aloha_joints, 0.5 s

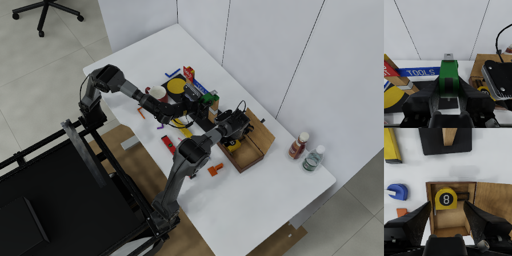R joints 12 112 -87 8 62 -83, 405 -214 71, 12 14 -98, 99 -3 11, 72. L joints -65 115 -93 74 62 -99, 373 -55 183, 91 1 -41, 2 -100 0, 30. Camera -151 -672 1291, 31 42 -85, 81 -59 0
[-1.142, 2.013, -1.622, 1.293, 1.074, -1.728, 0.30, 0.204, 1.955, -1.522, 0.134, 1.090, -1.441, 0.72]

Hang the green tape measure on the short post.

[-1.142, 2.016, -1.622, 1.289, 1.060, -1.724, 0.00, 0.204, 1.955, -1.522, 0.134, 1.090, -1.441, 0.72]
